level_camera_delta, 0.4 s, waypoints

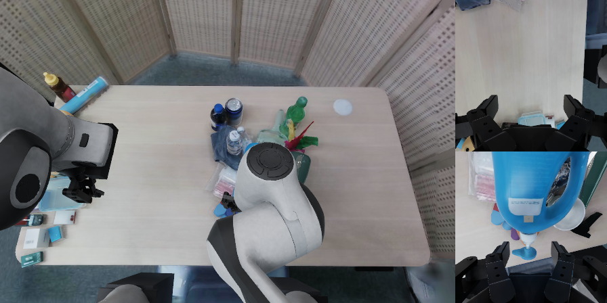R 57 673 77, -3 99 -12, 96 -1 -27, 55. L -267 531 148, 1 100 0, -6 0 -100, 85. Camera 839, 1 94 35, 100 -1 0

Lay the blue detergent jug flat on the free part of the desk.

R495566489499499504501
